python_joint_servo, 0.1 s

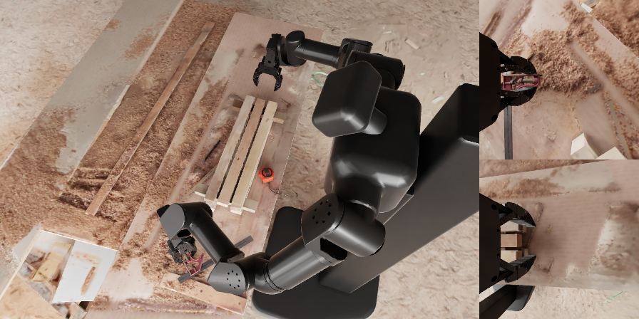R joints -3 -50 -3 -70 -138 17 -73, 356 -567 107, 6 0 -100, -100 1 -6, 76. L joints -36 23 -49 -74 -8 80 -43, 436 253 37, 1 3 -100, -66 -75 -3, 34. Camera 145 522 1329, 15 -48 -86, -95 -30 0
right.servo_j([-0.049, -0.874, -0.058, -1.218, -2.410, 0.294, -1.283])
right.gripper.move(0.076)
left.servo_j([-0.636, 0.409, -0.855, -1.286, -0.132, 1.399, -0.753])
left.gripper.move(0.034)

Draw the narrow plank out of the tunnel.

right.gripper.move(0.075)
left.servo_j([-0.595, 0.352, -0.694, -1.251, -0.130, 1.479, -0.664])
left.gripper.move(0.000)
